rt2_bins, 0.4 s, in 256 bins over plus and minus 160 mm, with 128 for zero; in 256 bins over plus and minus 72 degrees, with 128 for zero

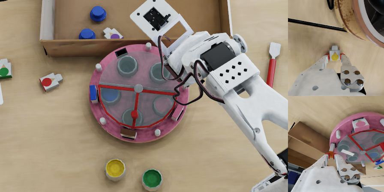R 220 -60 75, 48 23 -85, -63 76 -15, 7. L 185 274 15, 12 8 -99, 97 19 13, 21. Camera -120 -2 700, 42 -3 -91, -4 -100 1

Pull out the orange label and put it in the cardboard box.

0 153 124 154 128 127 123 255 123 128 141 128 130 125 229
